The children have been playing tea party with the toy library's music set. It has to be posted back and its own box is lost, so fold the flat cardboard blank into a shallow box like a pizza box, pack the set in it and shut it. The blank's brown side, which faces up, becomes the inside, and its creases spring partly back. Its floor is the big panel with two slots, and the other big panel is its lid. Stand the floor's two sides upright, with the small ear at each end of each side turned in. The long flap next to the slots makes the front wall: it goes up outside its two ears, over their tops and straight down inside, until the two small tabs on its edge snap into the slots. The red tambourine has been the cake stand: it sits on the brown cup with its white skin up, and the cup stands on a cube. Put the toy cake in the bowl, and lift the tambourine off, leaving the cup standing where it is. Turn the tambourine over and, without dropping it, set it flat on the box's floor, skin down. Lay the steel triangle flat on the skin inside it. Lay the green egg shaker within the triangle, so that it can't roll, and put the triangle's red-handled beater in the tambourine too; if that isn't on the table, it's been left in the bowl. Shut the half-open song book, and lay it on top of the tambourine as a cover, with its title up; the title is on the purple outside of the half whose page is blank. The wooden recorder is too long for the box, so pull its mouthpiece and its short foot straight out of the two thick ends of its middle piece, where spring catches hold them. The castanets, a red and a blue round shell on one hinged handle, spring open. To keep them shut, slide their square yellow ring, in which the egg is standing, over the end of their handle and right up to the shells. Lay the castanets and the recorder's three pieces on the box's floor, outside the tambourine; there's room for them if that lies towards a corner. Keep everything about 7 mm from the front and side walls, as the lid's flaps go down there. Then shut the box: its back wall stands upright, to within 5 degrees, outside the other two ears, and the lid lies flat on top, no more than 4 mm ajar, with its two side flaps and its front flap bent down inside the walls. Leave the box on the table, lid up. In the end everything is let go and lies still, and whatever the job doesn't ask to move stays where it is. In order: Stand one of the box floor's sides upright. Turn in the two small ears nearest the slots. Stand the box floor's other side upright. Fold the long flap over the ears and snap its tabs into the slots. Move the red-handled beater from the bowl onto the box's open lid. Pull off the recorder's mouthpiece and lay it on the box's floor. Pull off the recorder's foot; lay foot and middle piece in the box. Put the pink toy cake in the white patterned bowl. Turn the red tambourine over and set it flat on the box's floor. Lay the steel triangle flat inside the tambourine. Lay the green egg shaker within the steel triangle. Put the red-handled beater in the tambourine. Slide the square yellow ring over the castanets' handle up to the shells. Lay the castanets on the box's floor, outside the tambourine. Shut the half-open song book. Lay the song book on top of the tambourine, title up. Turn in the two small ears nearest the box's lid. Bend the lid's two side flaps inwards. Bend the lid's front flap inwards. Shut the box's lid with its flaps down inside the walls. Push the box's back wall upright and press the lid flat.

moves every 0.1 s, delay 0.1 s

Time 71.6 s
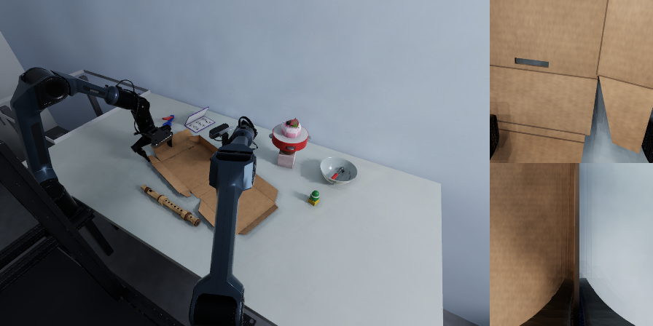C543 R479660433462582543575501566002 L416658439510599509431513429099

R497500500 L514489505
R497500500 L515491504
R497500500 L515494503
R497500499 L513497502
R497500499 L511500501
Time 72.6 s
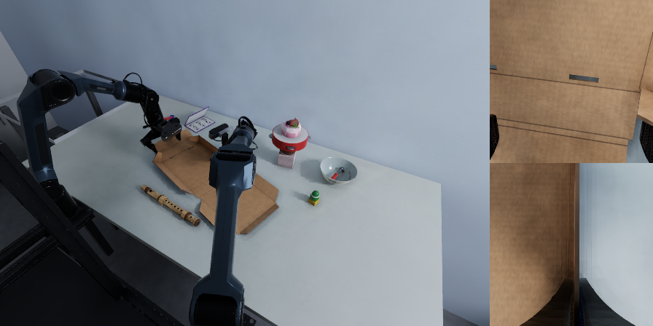C543 R479660433462582543574500567002 L425653441512599511431516429099

L502504497497500502500
L500504498
L499504498
L499504498
L499504498
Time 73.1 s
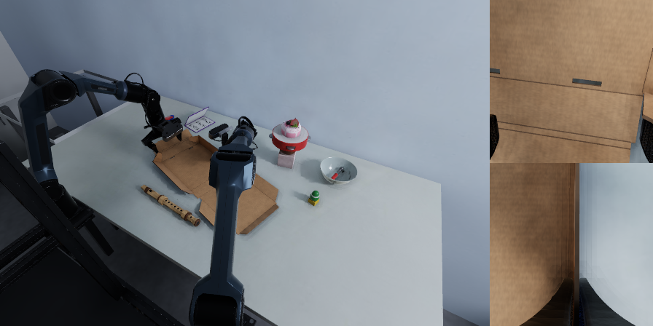C543 R479660432462582542574500567002 L426653441511599510431515429099

L499503498
L500502498
hold
hold
hold
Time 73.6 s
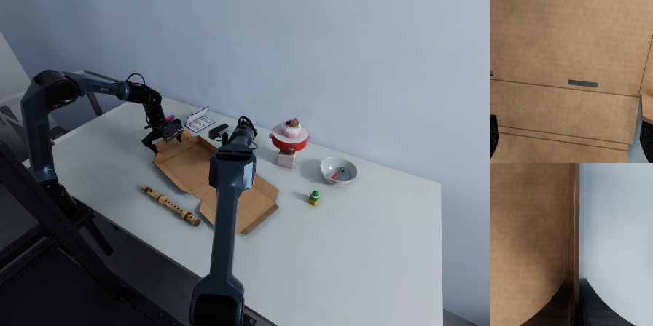C543 R479660432462582542574500567002 L426654440510599508431513429099

hold
L496498501500498498500
L492495503499496497500
L482491506497491494500
L474487508496487492500
L469488508494485490500
L468491506492483490500
L469495502490482489500
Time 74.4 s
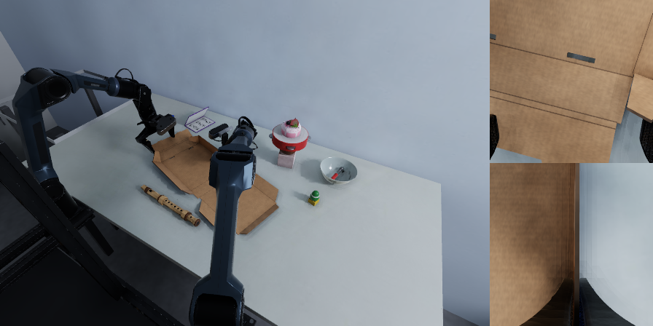C543 R479660432462582542574500567002 L419650443517598505444514419099

L470498500488481489500
L472499499488482490500
L473499498489483490500
L479501498492487492500
L484504497494490494500
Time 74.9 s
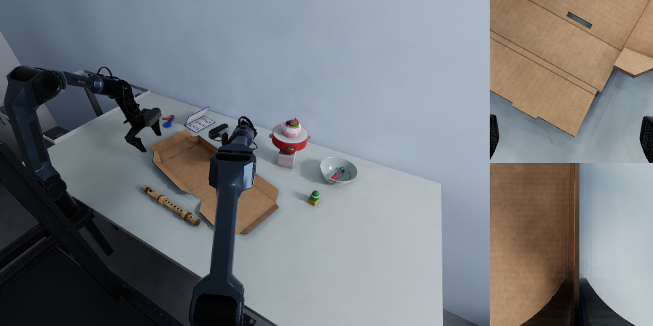C543 R479660432462582542574500567002 L408650444530595496468506405099

L490513496497495496500
L494522495499498498500
L497525496
L498526498
L500517496
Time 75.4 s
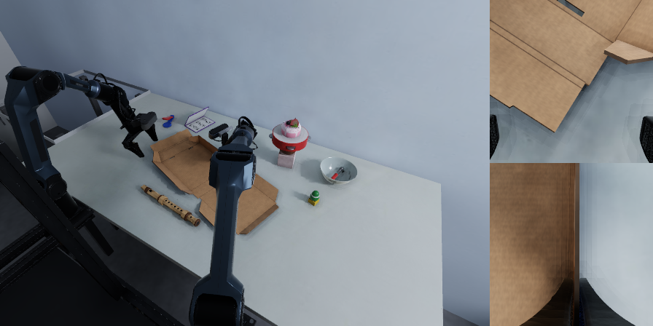C543 R479660432462582542574500567002 L406657443534594494474503403099

L502508493
L505499489
L508492486
L509485486
L509481486
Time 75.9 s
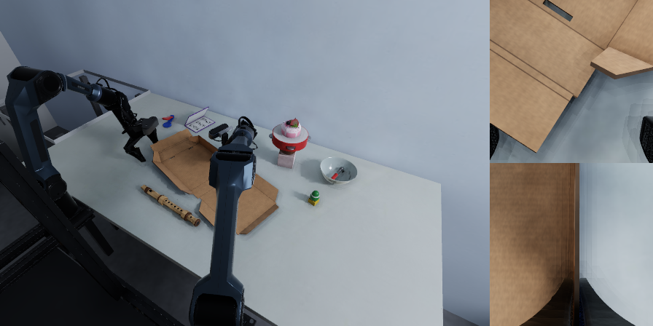C543 R479660432462582542574500567002 L408657439534594494475503403099

L509482484
L509483481
L506489484
L502495488
L496508494
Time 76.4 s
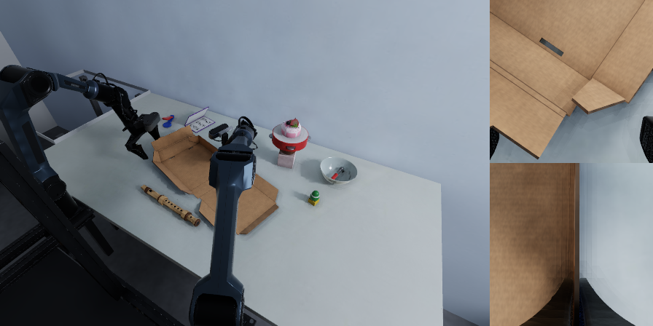C543 R479660432462582542574500567002 L412651435535594496476505403099

L492518499
L495525499499501501500
L498529499
L502523500
L504516500500499501500
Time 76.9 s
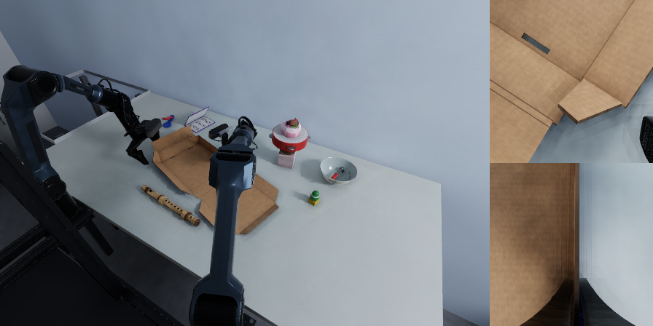C543 R479660432462582542574500567002 L412658434534594493474502403099

L507508501
L508503501499501501500
L511498505499501501500
L512494507498502502500
L511491508498502504500
